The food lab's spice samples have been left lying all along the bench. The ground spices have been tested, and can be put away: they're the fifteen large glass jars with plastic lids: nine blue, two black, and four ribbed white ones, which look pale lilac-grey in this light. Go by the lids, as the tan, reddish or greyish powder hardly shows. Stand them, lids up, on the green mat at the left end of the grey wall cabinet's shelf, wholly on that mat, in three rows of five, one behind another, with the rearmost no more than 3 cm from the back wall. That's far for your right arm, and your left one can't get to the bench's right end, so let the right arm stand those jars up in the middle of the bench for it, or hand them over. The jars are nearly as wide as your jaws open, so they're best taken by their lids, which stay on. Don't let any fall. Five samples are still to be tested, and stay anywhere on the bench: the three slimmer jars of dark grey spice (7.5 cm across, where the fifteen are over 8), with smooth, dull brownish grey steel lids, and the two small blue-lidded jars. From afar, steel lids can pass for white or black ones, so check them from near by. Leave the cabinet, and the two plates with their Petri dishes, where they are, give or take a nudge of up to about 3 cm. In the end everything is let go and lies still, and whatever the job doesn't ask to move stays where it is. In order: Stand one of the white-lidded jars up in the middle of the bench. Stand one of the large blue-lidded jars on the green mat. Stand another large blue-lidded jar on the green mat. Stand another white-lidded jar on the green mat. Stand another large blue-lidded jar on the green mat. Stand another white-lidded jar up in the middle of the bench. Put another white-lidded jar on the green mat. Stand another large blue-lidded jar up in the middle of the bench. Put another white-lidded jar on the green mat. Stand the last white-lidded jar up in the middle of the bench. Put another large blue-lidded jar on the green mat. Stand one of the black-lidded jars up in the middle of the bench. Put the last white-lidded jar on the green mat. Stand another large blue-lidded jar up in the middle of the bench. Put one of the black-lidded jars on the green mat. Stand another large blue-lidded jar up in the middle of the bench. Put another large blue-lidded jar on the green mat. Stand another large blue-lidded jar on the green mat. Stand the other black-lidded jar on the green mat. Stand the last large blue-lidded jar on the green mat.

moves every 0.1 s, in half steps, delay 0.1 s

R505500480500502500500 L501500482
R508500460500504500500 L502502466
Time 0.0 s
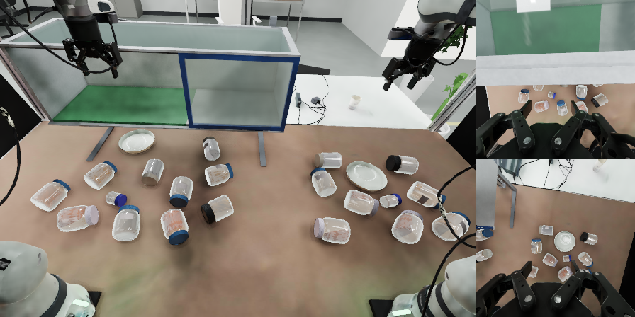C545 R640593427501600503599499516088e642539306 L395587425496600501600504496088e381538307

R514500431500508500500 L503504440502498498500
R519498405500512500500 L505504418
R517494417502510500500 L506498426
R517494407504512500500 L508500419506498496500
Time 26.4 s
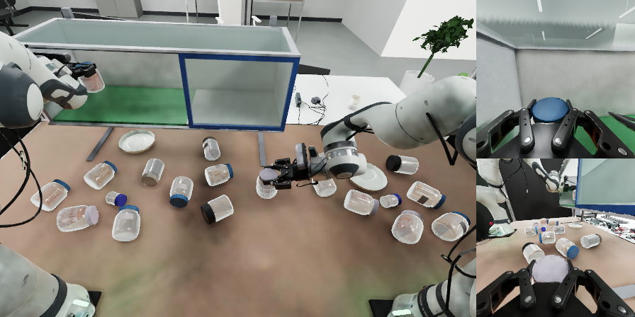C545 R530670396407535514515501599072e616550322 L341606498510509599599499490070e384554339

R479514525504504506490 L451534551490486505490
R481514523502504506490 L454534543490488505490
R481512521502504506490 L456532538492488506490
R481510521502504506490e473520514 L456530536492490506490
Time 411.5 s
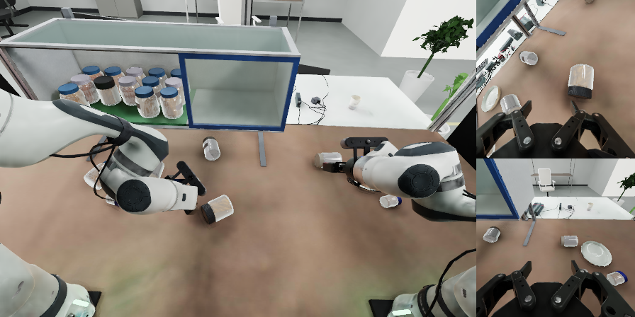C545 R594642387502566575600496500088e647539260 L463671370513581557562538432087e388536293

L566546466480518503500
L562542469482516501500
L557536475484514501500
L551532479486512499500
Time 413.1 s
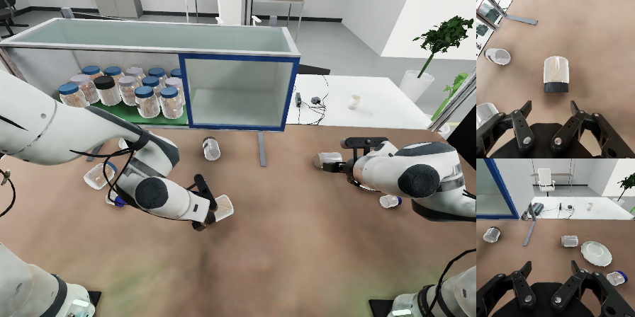C545 R594642387502566575600496500088e647539260 L472681361515589542549530418087e395539303

L528508498
L520508499
L510506499
hold
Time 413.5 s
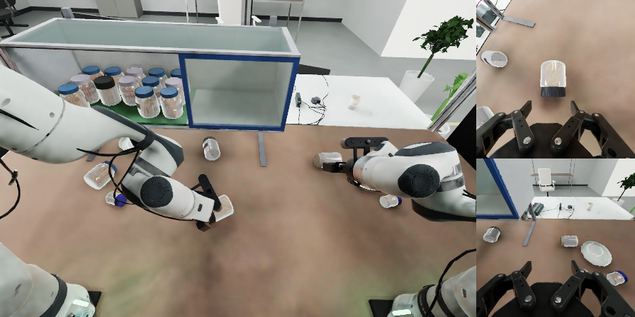C545 R594642387502566575600496500088e647539260 L475682361516590540549528417087e396539305

hold
L496496500
L496494500
L494494500
L494494500
L494494500
L494494500
L494494500
L494494500
L494494500
L494494500
L494496500
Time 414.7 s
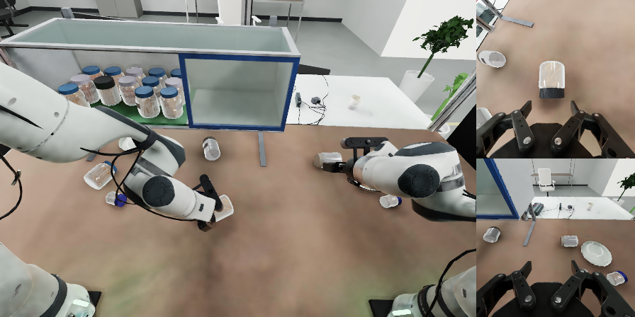C545 R594642387502566575600496500088e647539260 L475682361517590540549528417087e396539306

L494498498
L496500498
hold
hold
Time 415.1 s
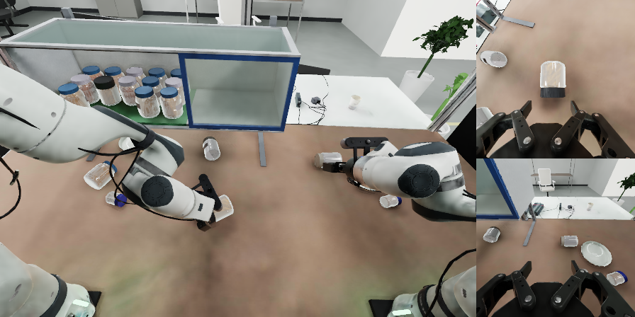C545 R594642387502566575600496500088e647539260 L475682361517590541549528418087e396539305

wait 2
L505524510
L509546522
L514564529
L522580535
L528572531
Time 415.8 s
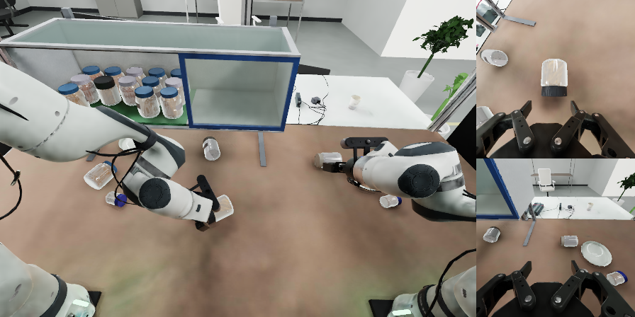C545 R594642387502566575600496500088e647539260 L473685362517589542550529418087e397540308

L530570530
L528564533
L526548529
L524544529
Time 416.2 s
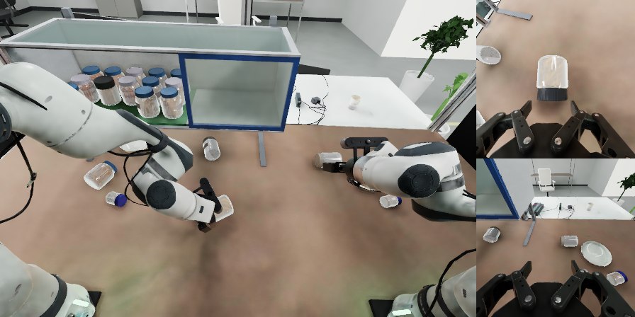C545 R594642387502566575600496500088e647539260 L475692364516590540550527417087e401544316

L524542527
L521538525
L519538523
L519540523
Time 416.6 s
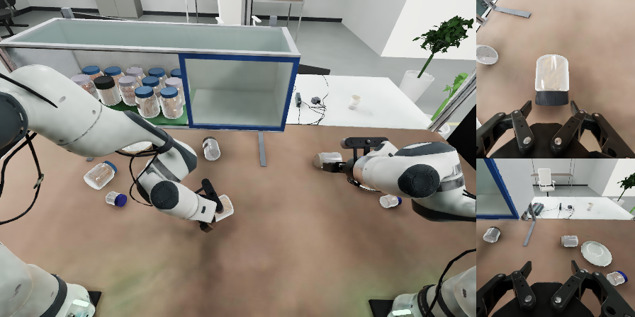C545 R594642387502566575600496500088e647539260 L476695366516590540549527417087e403546319

L519540525
L519542525
L521542525
L519538521
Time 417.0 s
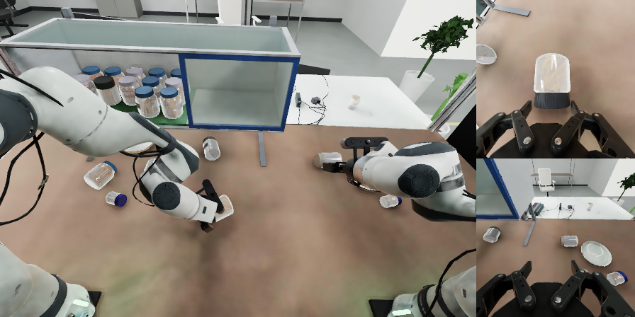C545 R594642387502566575600496500088e647539260 L476697367516590540549527417087e404547321

L519532519
L517528517
L517524517
L517522515
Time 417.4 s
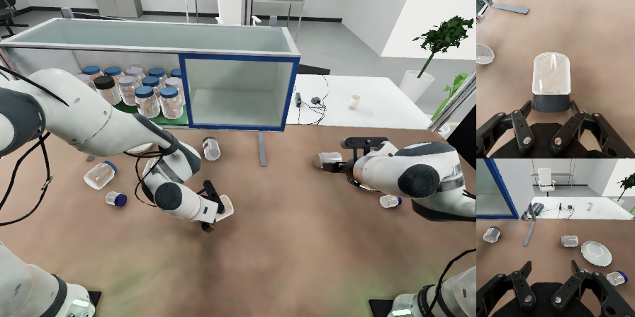C545 R594642387502566575600496500088e647539260 L476698368516591539549527417087e405548323

L515522515
L515522511
L512518505
L510512501
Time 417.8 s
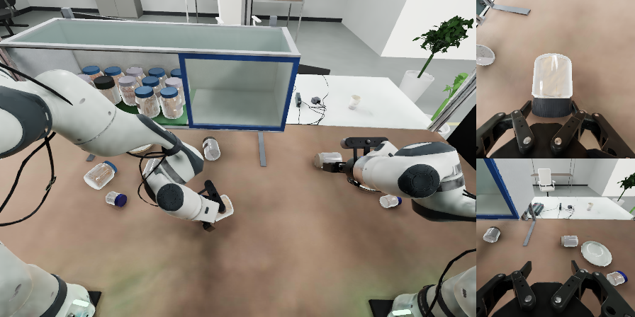C545 R594642387502566575600496500088e647539260 L477700370516590541549528418087e406550325

L506504498
L502496498
L498492498
L498490498
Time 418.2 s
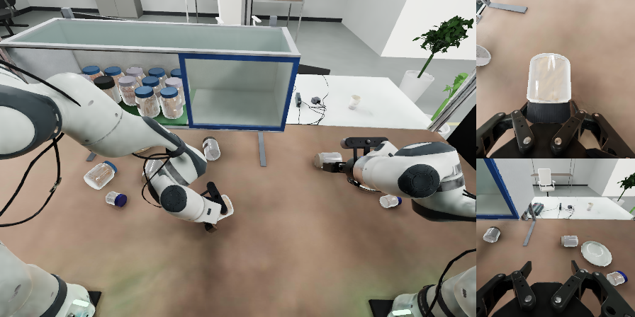C545 R594642387502566575600496500088e647539260 L479702370516590540549528417087e407551326

L496490500
L496490500
L496490500
L496492500
L494492500
L494494500
L494496498
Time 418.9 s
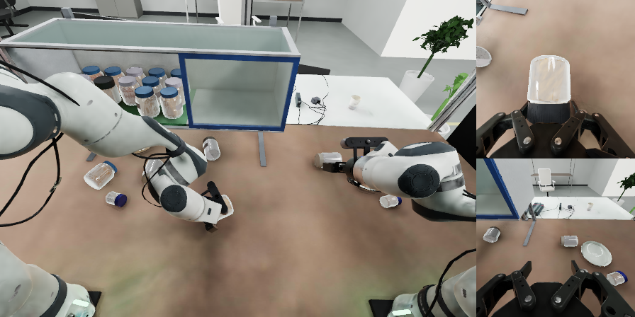C545 R594642387502566575600496500088e647539260 L479701370517590541549528418087e407551326

L492498496
L492500496
L494500496
L496500498
